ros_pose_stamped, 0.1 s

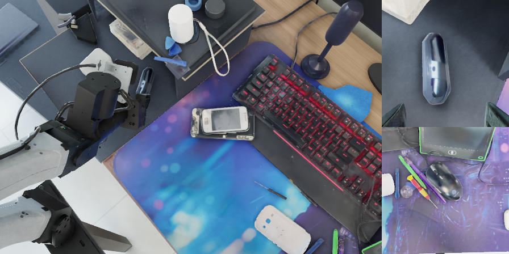R 276 -278 312, 45 0 -90, -2 -100 -1, 98. L 290 343 70, 69 33 -65, 52 -84 12, 57. Camera 159 8 746, 24 27 -93, 75 -66 0
right_pose: {position: {x: 0.2757, y: -0.2781, z: 0.3116}, orientation: {x: -0.973, y: 0.012, z: -0.229, w: 0.004}}
right_gripper: {position: 0.0982}
left_pose: {position: {x: 0.2900, y: 0.3431, z: 0.0698}, orientation: {x: -0.866, y: -0.272, z: -0.416, w: 0.061}}
left_gripper: {position: 0.0571}

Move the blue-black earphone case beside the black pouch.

left_pose: {position: {x: 0.2967, y: 0.3479, z: 0.0623}, orientation: {x: -0.867, y: -0.270, z: -0.415, w: 0.060}}
left_gripper: {position: 0.0561}
